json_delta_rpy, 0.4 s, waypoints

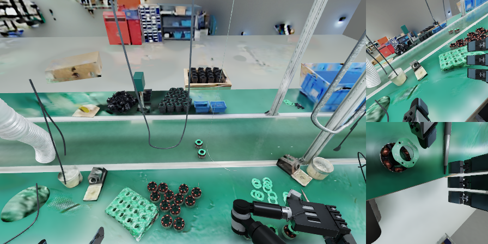R 280 -497 63, -18 -11 -98, 76 62 -21, 59, tips -114 -59 135, -119 -125 136, -96 -145 136, -71 -163 128. L 218 409 141, 89 29 -35, 30 -95 -3, 114, tips -111 41 144, -161 175 130, -136 197 130, -109 215 122. Base. Camera 41 2 819, 75 0 -66, 0 -100 0

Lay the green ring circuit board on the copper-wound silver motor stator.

{"right": {"position": {"x": 2.8, "y": -1.5, "z": -6.0}, "index": {"index_x": 0.5, "index_y": 0.5, "index_z": 0.0}, "middle": {"middle_x": 0.3, "middle_y": 0.4, "middle_z": 0.0}, "ring": {"ring_x": 0.5, "ring_y": 0.6, "ring_z": 0.0}}, "left": {"position": {"x": -0.1, "y": 0.1, "z": -0.1}, "thumb": {"thumb_x": -0.3, "thumb_y": 0.1, "thumb_z": 0.0}, "index": {"index_x": 0.5, "index_y": -0.5, "index_z": 0.3}, "middle": {"middle_x": 0.6, "middle_y": -0.7, "middle_z": 0.3}, "ring": {"ring_x": 0.1, "ring_y": -0.1, "ring_z": 0.0}}}
